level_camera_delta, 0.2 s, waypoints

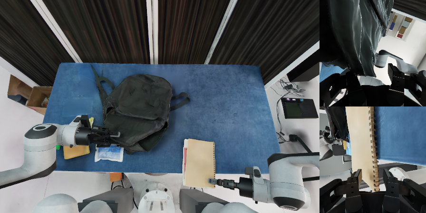R 246 832 -30, -91 37 16, 37 93 -7, 40. L -176 729 141, 99 12 -4, 12 -93 35, 50. Camera 840, 1 93 37, 100 -1 0

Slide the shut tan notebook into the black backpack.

R500500500500500500460 L500500500500500500460
